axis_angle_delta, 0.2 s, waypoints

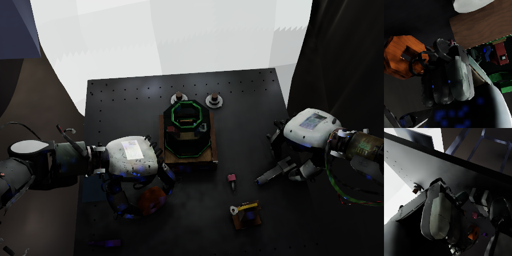R 432 -197 17, -27 67 -69, -92 -39 -1, 37, tips 40 101 67, 42 38 73, 23 74 2, 36 73 -13, 47 71 -29. L 383 101 34, -65 -39 -65, 52 -86 0, 55, tips 33 -112 79, 31 -30 82, 25 -73 17, 41 -70 5, 56 -67 -8. Camera 160 47 690, 50 -6 -86, -13 -99 0

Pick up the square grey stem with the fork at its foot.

right position: -0.2 0.1 0.0; rotation: 0.24 0.97 0.02 0.2; gripper: 2.5; thumb: 0.0 -0.4 -0.1; index: 0.0 0.3 -0.1
left position: -0.2 -0.1 -0.4; rotation: 0.45 0.62 -0.64 0.5; gripper: 1.2; thumb: 0.0 0.0 0.0
